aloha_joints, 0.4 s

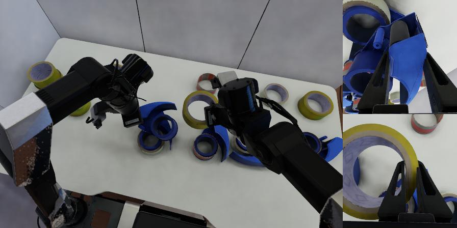R joints 41 108 -94 30 -10 10, 365 -52 187, 64 32 -70, 45 -89 0, 15. L joints -28 110 -102 67 0 -146, 311 164 131, 19 -13 -97, 88 47 11, 39. Camera 77 8 690, 41 10 -91, 23 -97 0
[-0.497, 1.922, -1.784, 1.175, 0.006, -2.552, 0.40, 0.719, 1.878, -1.635, 0.516, -0.174, 0.171, 0.15]

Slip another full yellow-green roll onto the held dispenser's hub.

[-0.497, 1.922, -1.784, 1.175, 0.006, -2.552, 0.00, 0.916, 1.867, -1.632, 0.467, -0.306, 0.206, 0.00]
